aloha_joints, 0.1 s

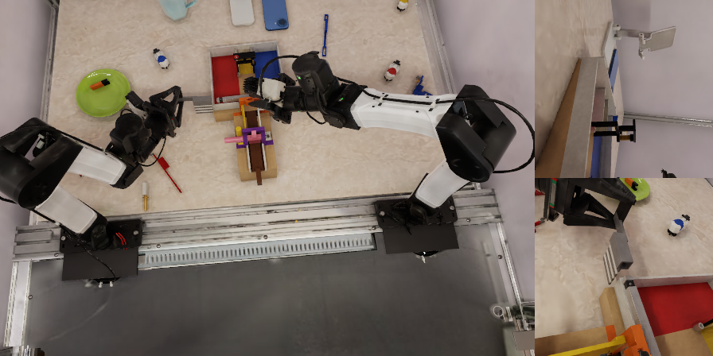R joints 48 95 55 11 -19 -26, 274 -10 145, 30 83 -47, 95 -21 23, 18. L joints -37 97 16 71 -8 -95, 324 183 102, 86 -48 -18, 19 -4 98, 42. Camera -143 -11 912, 28 -2 -96, -8 -100 0
[-0.644, 1.697, 0.285, 1.232, -0.136, -1.650, 0.44, 0.844, 1.666, 0.954, 0.190, -0.335, -0.457, 0.19]

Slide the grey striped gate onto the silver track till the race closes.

[-0.661, 1.746, 0.252, 1.373, -0.180, -1.670, 0.31, 0.844, 1.666, 0.954, 0.190, -0.335, -0.457, 0.18]
